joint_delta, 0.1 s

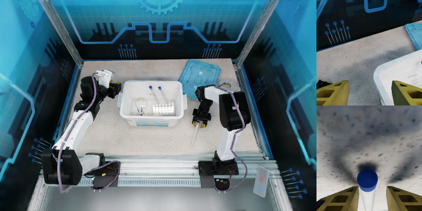R joints 11 113 68 -67 -10 28, 239 -229 16, -39 11 -91, -33 -94 3, 26. L joints -3 68 47 -2 21 8, 380 225 251, 85 -39 -36, -42 -91 0, 43. Camera -165 2 959, 50 0 -87, 0 -100 0

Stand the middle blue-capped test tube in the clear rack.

R489520521494486493499 L500500500500500500499
